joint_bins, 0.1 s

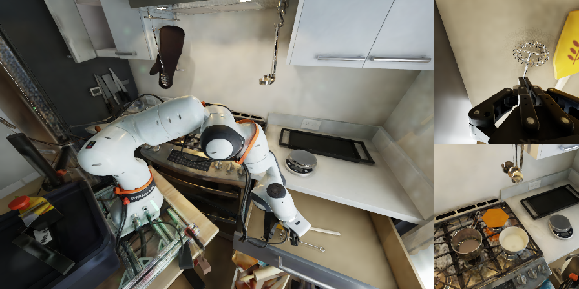R joints -47 69 2 -94 47 192 -31, 407 -556 -146, 20 -41 -89, 90 44 0, 4. Camera -74 -518 648, 58 57 -59, 69 -73 -2

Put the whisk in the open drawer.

128 128 128 128 128 128 128 0
